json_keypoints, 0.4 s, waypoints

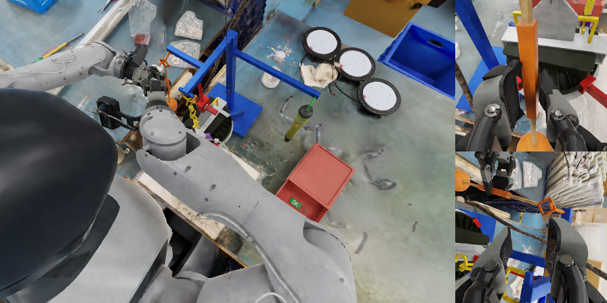R 351 135 483, 48 74 -47, 52 19 83, 32. L 448 235 291, 30 -93 -23, -95 -29 -5, 14. Camera 190 -218 992, 25 18 -95, 58 -81 0
{"right": {"points": [293.4, 45.6, 539.2, 337.0, 130.1, 461.4, 364.0, 140.0, 504.7]}, "left": {"points": [412.4, 346.4, 317.7, 432.1, 230.2, 289.7, 464.4, 240.1, 291.6]}}

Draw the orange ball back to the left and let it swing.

{"right": {"points": [293.8, 45.4, 539.4, 337.2, 129.8, 461.4, 364.7, 139.8, 505.4]}, "left": {"points": [410.0, 383.4, 386.4, 438.0, 288.8, 317.4, 457.0, 294.1, 320.7]}}
